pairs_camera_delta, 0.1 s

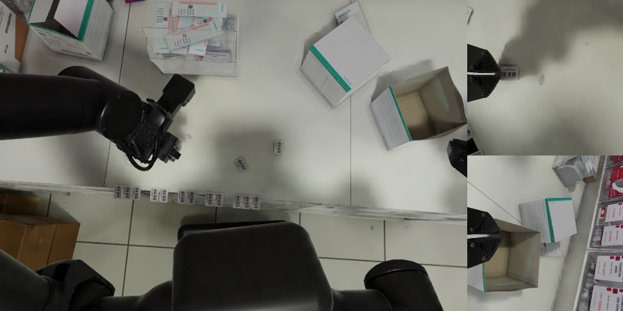R 434 -14 671, -37 -62 69, 90 -43 9, 3. L -155 -5 825, 1 18 98, 85 52 -10, 2. Camera 849, 0 -18 -98

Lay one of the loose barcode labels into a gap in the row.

R: position x=+0 y=+0 z=+0 rotation rx=-0.1 ry=+0.0 rz=+0.0 grip=-1 | L: position x=-1 y=+2 z=+4 rotation rx=-0.1 ry=-0.2 rz=+0.0 grip=-1
